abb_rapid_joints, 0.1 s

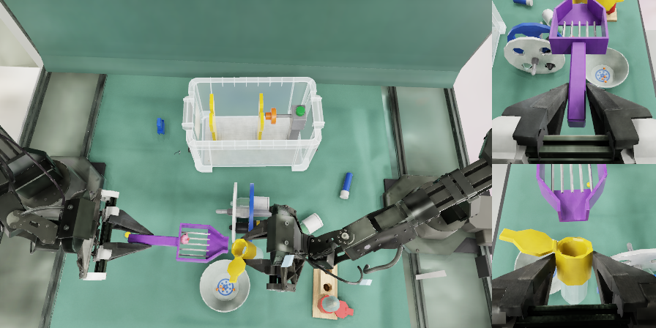R joints 29 -3 27 -61 27 75, -145 -14 195, 1 82 -57, 100 -1 1, 36. L joints -52 -28 47 65 50 -87, -145 173 241, 4 -87 -50, -100 -3 -3, 16. Camera -281 -12 924, 40 1 -92, 5 -100 1
T_ROB_R: MoveAbsJ [28.8,-3.0,26.9,-61.4,27.1,75.5], vmax, fine, tool0;
T_ROB_R: g_MoveTo 36.1;
T_ROB_L: MoveAbsJ [-52.0,-28.5,46.9,65.3,49.9,-86.9], vmax, fine, tool0;
T_ROB_L: g_MoveTo 15.8;

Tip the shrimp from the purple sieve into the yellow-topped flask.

T_ROB_R: MoveAbsJ [28.8,-3.4,26.6,-60.7,26.7,74.6], vmax, fine, tool0;
T_ROB_R: g_MoveTo 0.0;
T_ROB_L: MoveAbsJ [-51.8,-28.6,46.6,65.1,49.6,-86.7], vmax, fine, tool0;
T_ROB_L: g_MoveTo 0.0;
